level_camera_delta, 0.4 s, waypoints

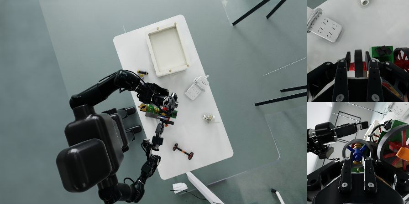R 59 1217 -75, 22 -1 98, 26 96 -5, 24. L 154 1220 31, 46 88 -10, -26 2 -97, 34. Camera 1414, 0 100 4, 100 0 0

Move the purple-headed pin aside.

R500500500500500500496 L523485539517520482501
